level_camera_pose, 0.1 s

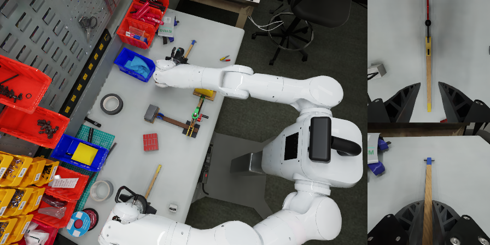R 6 940 628, 32 66 68, 91 -1 -41, 11. L -171 880 -89, 3 99 12, -91 -2 41, 28. Camera 966, 0 96 27, 100 0 0
R502735407532566568591499459011 L457720228503599512409498541028

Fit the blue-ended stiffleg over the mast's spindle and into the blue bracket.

R502735407532566568591499459000 L457722227503599512409498541028
